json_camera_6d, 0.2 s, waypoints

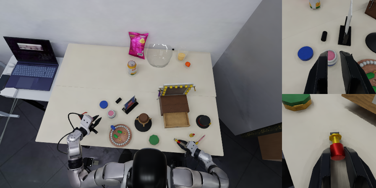R 244 306 949, -74 -33 59, 59 -74 32, 18. L -237 132 842, 52 -50 69, 81 53 -23, 16. Camera 1001, 1 -40 -92
{"right": {"position": [0.244, 0.306, 0.949], "rotation": [-0.333, -0.588, -0.737, 0.589, -0.740, 0.324], "gripper": 0.018}, "left": {"position": [-0.237, 0.132, 0.842], "rotation": [0.254, -0.678, -0.690, 0.814, 0.535, -0.227], "gripper": 0.016}}

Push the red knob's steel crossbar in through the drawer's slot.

{"right": {"position": [0.242, 0.310, 0.949], "rotation": [-0.336, -0.592, -0.733, 0.582, -0.742, 0.333], "gripper": 0.000}, "left": {"position": [-0.237, 0.132, 0.842], "rotation": [0.251, -0.679, -0.690, 0.814, 0.534, -0.228], "gripper": 0.017}}
